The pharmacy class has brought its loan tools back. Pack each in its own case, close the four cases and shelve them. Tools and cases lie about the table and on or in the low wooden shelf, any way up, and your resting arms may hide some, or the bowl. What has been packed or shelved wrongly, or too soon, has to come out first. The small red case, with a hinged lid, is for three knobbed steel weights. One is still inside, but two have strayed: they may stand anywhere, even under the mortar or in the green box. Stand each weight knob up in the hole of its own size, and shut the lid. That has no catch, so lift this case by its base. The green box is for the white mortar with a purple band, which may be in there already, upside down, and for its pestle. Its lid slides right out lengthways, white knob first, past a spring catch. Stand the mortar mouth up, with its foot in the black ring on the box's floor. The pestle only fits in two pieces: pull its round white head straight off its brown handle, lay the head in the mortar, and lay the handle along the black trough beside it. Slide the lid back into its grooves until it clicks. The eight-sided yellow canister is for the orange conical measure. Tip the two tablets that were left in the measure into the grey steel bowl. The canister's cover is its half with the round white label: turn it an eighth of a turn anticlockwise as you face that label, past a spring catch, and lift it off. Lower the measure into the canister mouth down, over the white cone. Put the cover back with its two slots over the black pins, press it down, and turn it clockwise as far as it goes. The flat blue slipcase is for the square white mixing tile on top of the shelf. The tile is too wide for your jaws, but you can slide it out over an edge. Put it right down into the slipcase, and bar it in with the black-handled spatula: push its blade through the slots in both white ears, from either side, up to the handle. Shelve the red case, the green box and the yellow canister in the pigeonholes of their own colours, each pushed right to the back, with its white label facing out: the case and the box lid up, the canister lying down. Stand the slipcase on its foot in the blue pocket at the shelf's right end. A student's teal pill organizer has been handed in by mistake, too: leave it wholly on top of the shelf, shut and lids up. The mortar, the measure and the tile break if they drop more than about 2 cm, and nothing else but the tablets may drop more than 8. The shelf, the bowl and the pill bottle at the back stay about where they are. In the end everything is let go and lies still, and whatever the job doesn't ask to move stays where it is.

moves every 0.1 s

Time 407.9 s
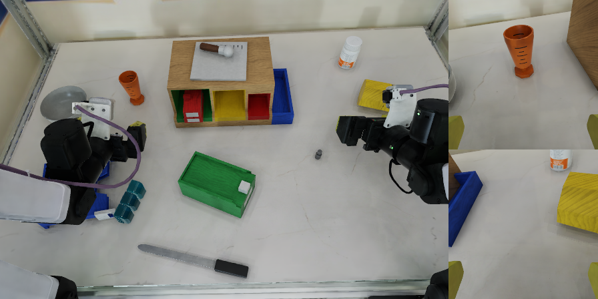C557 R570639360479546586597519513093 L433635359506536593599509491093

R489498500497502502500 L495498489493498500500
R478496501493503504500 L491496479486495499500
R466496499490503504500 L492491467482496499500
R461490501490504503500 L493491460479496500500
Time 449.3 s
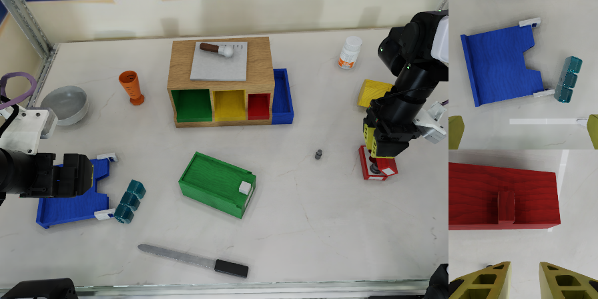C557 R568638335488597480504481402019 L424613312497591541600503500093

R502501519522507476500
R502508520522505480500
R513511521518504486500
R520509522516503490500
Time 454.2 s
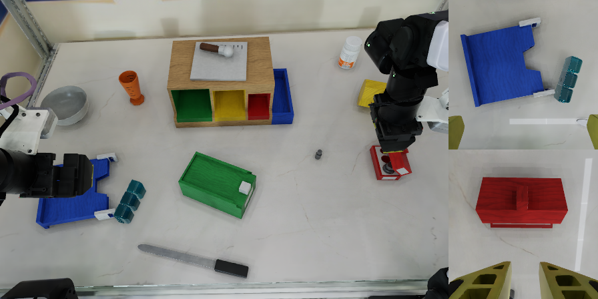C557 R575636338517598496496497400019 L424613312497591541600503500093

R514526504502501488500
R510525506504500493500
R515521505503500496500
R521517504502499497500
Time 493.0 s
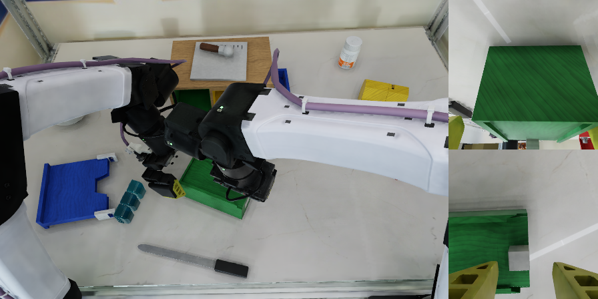C557 R505635319513597522589499455039 L478641327546586477541502591093

R495508504501499502500 L508515508503499499500
R495508503 L508515508503499499500
R496507502 L507512508503499499500
R497507501500498501500 L507511508503500499500
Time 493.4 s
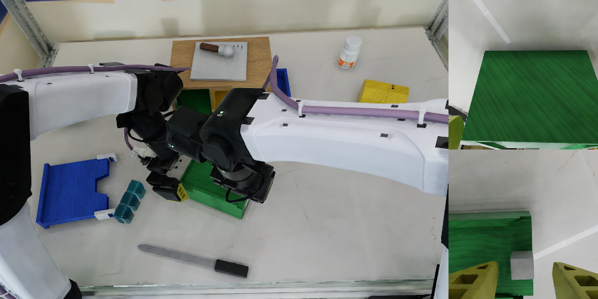C557 R505637319512597523589499455039 L480644326546586477541502591093

R497507500 L507511508503500499500
R496508499 L506512507503500499500
R496508499500498500500 L506512506503500499500
R495506499 L505509507503500499500
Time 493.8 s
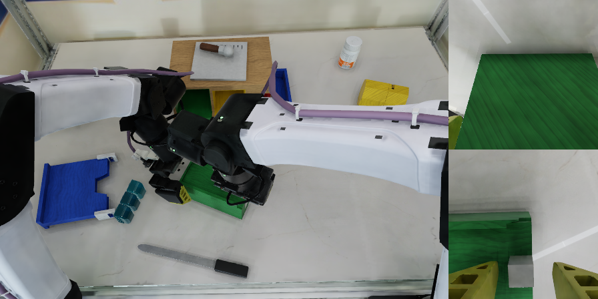C557 R505639319512597523590499456039 L480646326546586477541502591093

R496503499 L505507508503500499500
R496501499 L504506509503500499500
R497500499 L504506508
R497500499 L504506508
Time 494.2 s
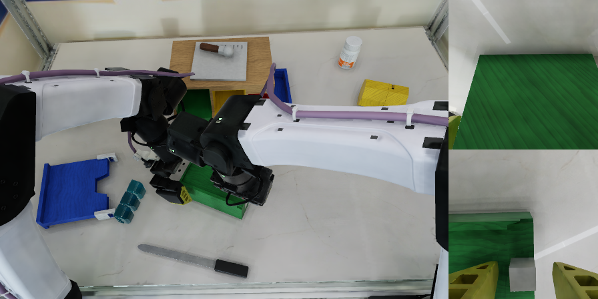C557 R505640319512597523590499456039 L481646326546586477541502591093

R497500499 L504506508
R498500499 L503505507
L502503505
L501501503
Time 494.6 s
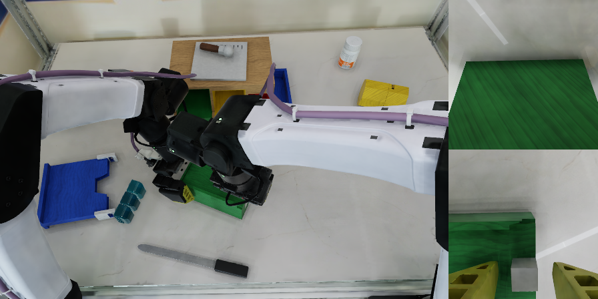C557 R504640319512597523590499457039 L482648327547586479541500591093

hold
hold
hold
hold
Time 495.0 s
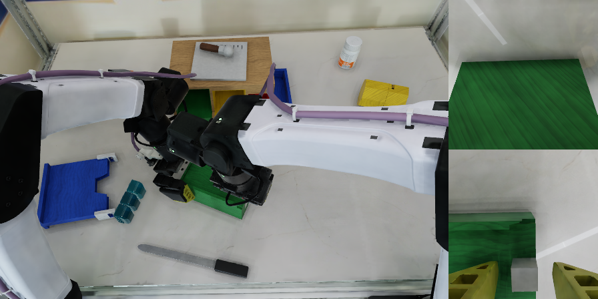C557 R504640319512597523590499457039 L482648328547586480541499591093

L499500499500500500460
L499500500500500500460
L499500500500500500460
L499500500500500500460
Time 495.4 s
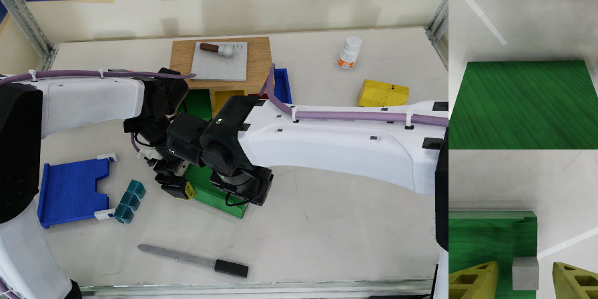C557 R504640319512597523590499457039 L482648328547586480541499591079

L499500500500500500460
hold
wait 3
R500500500500500501461
R500500500500500501461
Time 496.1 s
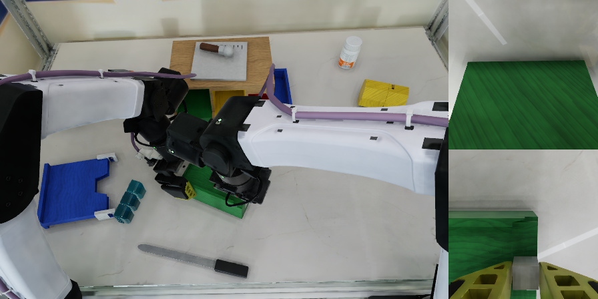C557 R504640319512596524590499457018 L482648328547586480541499591079

R500500500500500500483
R499499500500500501483
R499499500500500501483
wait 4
R504496497500500502490
R509493495501500503490
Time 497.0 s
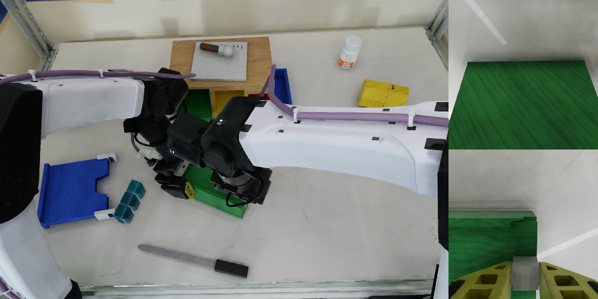C557 R504640319512596524590500457018 L482648328547586480541499591079

R515493492
R521494490
R532495485
R542496481497501497490 L498500500
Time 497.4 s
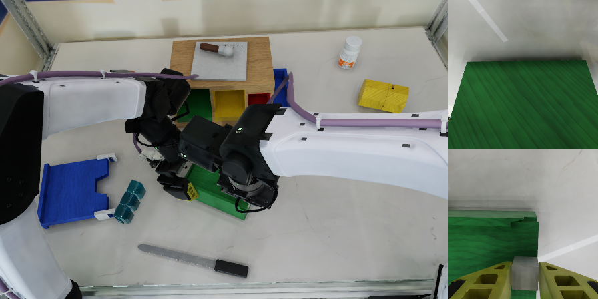C557 R506640318505596527591507459018 L483647327548585478541500591079

R552498477496501494490 L496501502
R561500473495502491490 L492502504501500503490
R553500477494501490490 L489503506502499504490
R548498480495501492490 L489503507502499504490
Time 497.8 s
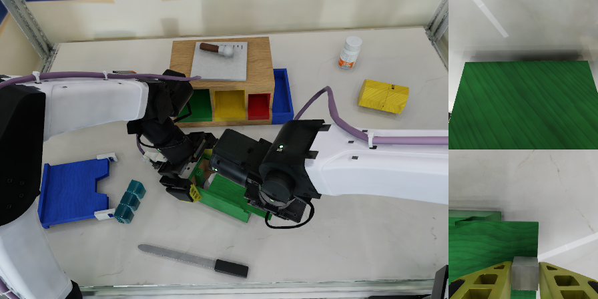C557 R517641313505596528591507459018 L485647326550584477542500591079

R549498479495501493490 L489503507502499504490
R541497483496501494490 L490503506502499504490
R537496484496501494490 L491503505502499504490
R533495486496500495490 L494503504502500504490
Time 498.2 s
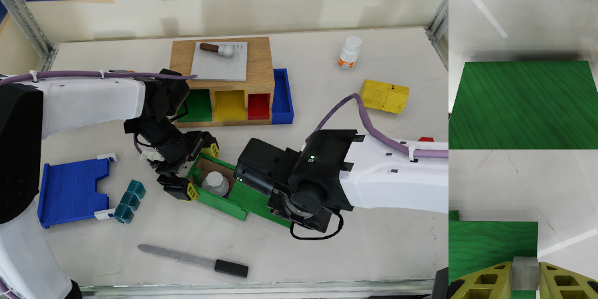C557 R527641308508596526591504458018 L484647326550583477542500591079

R533494487497501496490 L495503504502500504490
R531493487497501496490 L495503504502500504490
R525493490497501497490 L495503504502500504490
R522493492497501498490 L495503503502500504490
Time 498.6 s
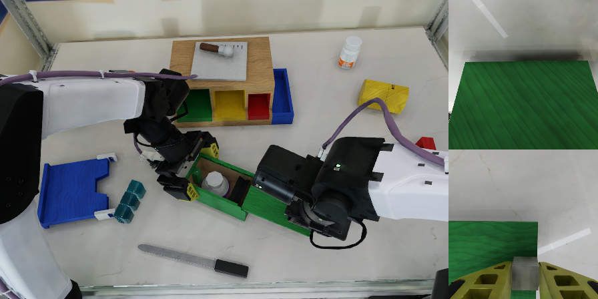C557 R533641305509596525591502459018 L484647326550583477542500591079

R526495494498503498490 L495503503502500504514
R531497495498505498490 L495503503502500504514
R539500495498507497490 L490490507503500503513
R540501495499508498490 L499472504500502494500
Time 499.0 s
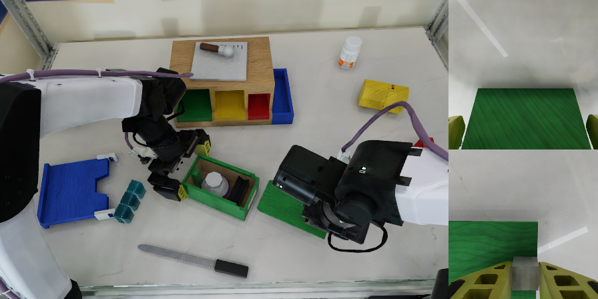C557 R542642303511596524589502455018 L477649330539591483540500592092

R535500495499507498490 L504464502499503490500
R527500496499505498490 L506461498498503488500
R521500498499504498490 L508462492497503488500
R518501498499503498490 L510462490497503487500
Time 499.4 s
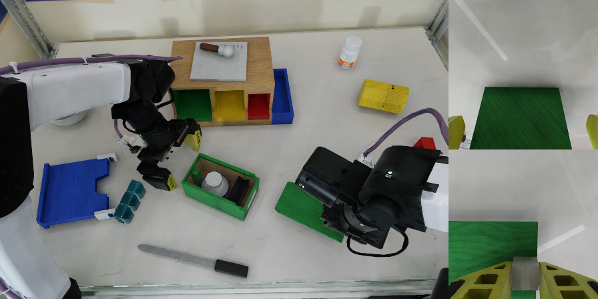C557 R550644302513596523587500451018 L472645333537591483540501591092

R514500499500503499490 L513463490497503487500
R509501500 L515465490497502487500
R505502502 L517468490497501487500
R503503504 L518470489496501487500
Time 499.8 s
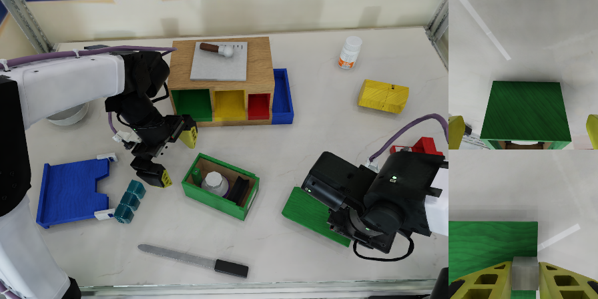C557 R552646300515597522587498450018 L471642333536591481541503591092

R501503505 L519472490497501487500
R500504505 L520473492498501486500
R501504504 L520475492499501486500
R500502504 L520476492499501486500
